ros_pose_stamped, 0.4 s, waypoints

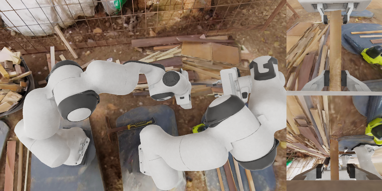R 358 -535 234, -16 86 -49, -99 -17 2, 47. L 336 -395 209, 8 -49 -87, -99 -16 0, 20. Camera 80 -170 1098, 22 3 -97, 12 -99 0
right_pose: {position: {x: 0.3583, y: -0.5350, z: 0.2341}, orientation: {x: -0.658, y: 0.560, z: 0.390, w: 0.318}}
right_gripper: {position: 0.0473}
left_pose: {position: {x: 0.3359, y: -0.3946, z: 0.2091}, orientation: {x: 0.736, y: -0.626, z: 0.195, w: 0.167}}
left_gripper: {position: 0.0197}

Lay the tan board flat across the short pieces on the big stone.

right_pose: {position: {x: 0.3537, y: -0.5133, z: 0.2316}, orientation: {x: -0.661, y: 0.564, z: 0.375, w: 0.324}}
right_gripper: {position: 0.0484}
left_pose: {position: {x: 0.3360, y: -0.3945, z: 0.2090}, orientation: {x: 0.736, y: -0.626, z: 0.195, w: 0.167}}
left_gripper: {position: 0.0000}
